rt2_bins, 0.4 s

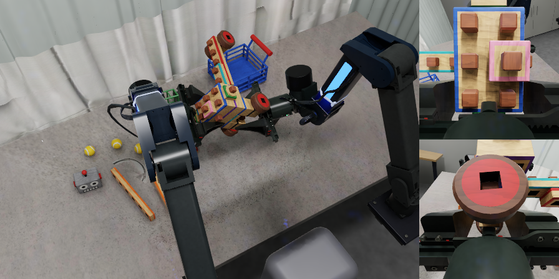R 379 -42 205, 27 95 -14, 95 -24 21, 46. L 403 4 234, -17 -93 -33, -95 24 -20, 63. Camera -169 354 1037, 51 -29 -81, -51 -86 -1

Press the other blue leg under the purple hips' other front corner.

0 122 108 131 127 126 129 117 128 127 128 128 128 128 187
